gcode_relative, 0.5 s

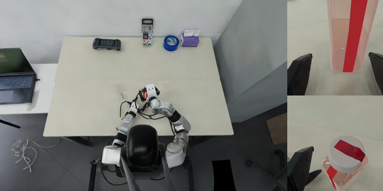R 387 -19 158, 83 28 -48, 31 -95 -1, 81. L 360 10 39, 85 -49 -17, -50 -87 0, 63. Camera -48 10 1067, 40 -1 -92, 1 -100 2

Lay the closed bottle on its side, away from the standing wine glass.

T1 G91 G1 X0.2 Y-0.9 Z-17.5 A3.5 B-7.2 C25.8 S81.6
T2 G91 G1 X-51.6 Y51.0 Z12.2 A-0.1 B-0.3 C-1.7 S63.7
